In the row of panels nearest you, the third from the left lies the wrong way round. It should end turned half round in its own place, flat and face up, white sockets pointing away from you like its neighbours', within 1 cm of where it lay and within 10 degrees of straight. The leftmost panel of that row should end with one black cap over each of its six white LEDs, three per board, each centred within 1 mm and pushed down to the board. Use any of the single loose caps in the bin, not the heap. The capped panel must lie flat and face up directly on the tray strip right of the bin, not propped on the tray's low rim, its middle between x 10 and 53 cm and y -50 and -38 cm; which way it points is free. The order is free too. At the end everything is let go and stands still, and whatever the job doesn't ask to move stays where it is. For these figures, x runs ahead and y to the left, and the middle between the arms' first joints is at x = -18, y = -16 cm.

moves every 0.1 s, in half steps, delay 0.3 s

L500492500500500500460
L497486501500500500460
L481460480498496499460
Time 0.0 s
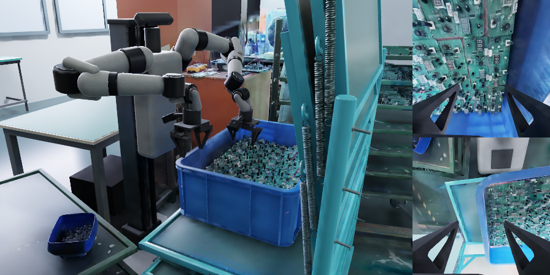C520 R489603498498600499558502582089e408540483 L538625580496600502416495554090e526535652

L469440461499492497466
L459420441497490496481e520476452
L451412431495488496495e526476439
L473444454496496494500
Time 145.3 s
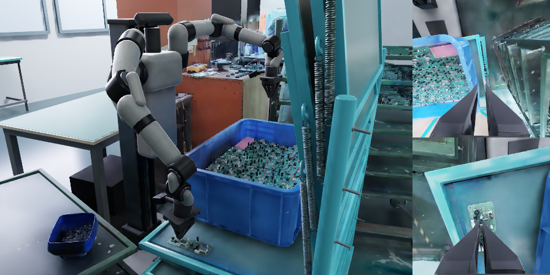C520 R480662469488599510563500578005e443547486 L574590637503600502561497579014e507513662

R494502499
R494504499
R496504500
R496504503
R496504503
R496506503
R495506502
R495506502
R497506501
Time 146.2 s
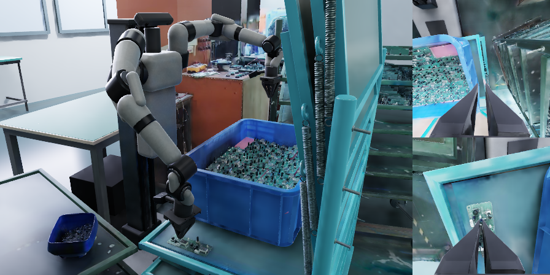C520 R480662470488599511562499578005e443547486 L574590637503600502561497579014e507513662

R495506502
R495506502
R495506502
R495506502
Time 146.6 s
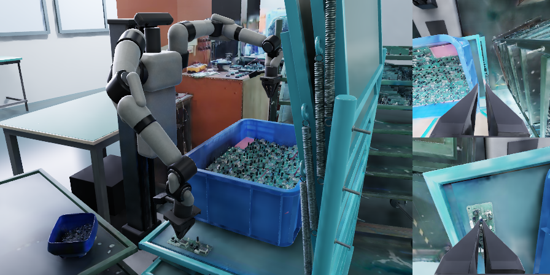C520 R480662470487599511563499578005e444548486 L574590637503600502561497579014e507513662

R495506502
R500500500
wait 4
R500496500
R500492500
R498484499
R495478497
R495484496
R493496497
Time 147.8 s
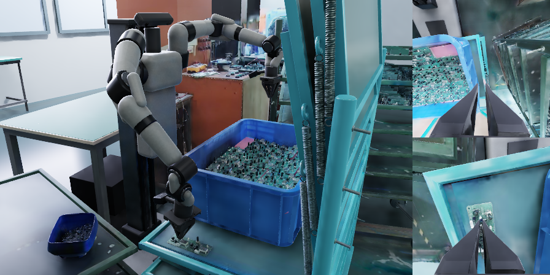C520 R480662470487599511563500578005e444548486 L574590637503600502561497579014e507513662

R491502500
R493504501
R493508501
R494508504
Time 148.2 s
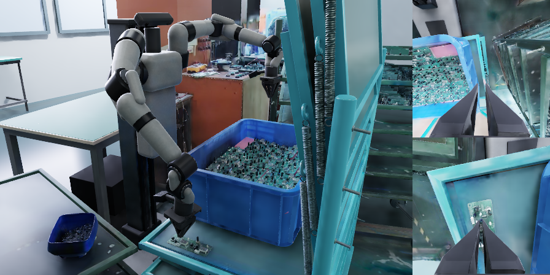C520 R481660469488599510563499578005e443546486 L574590637503600502561497579014e507513662

R495504502
R496500500
R496500498
hold
R496500500
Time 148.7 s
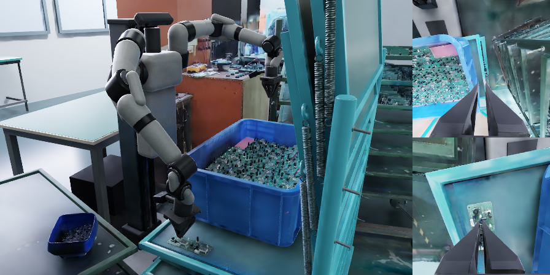C520 R480661470487599511563499578005e443547486 L574590637503600502561497579014e507513662

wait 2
R495502502
R494504504
R496504503
R497504501
R499504502
R499506502
R500506500
R500506500
R502506501
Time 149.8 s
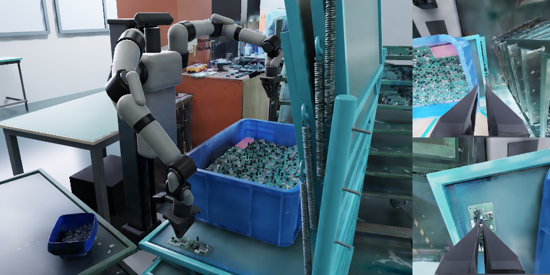C520 R480661470487599511563500578005e443547486 L574590637503600502561497579014e507513662

R502506501
R504506502
R504506502
R502506501
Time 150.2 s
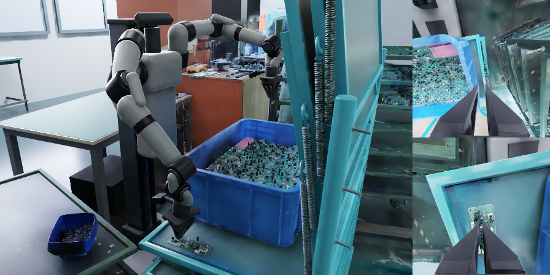C520 R479662470486598511562500578005e443548486 L574590637503600502561497579014e507513662

R502506501
R504502500
R504502500
R506502501
